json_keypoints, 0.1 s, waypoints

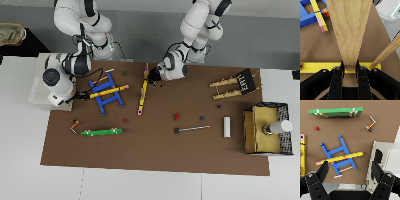R 585 -369 367, 1 -1 -100, 8 -100 1, 87. L 319 -6 62, -11 -73 -68, -99 13 1, 23. Camera 875 42 1449, -27 -1 -96, -4 100 0
{"right": {"points": [584.1, -367.7, 487.2, 580.7, -315.8, 366.4, 588.8, -422.8, 367.9]}, "left": {"points": [331.4, 81.7, 143.0, 297.3, -2.6, 61.9, 340.0, -8.4, 61.4]}}

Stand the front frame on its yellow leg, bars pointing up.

{"left": {"points": [332.0, 80.6, 138.0, 312.0, -3.9, 54.6, 332.0, -6.2, 54.5]}}
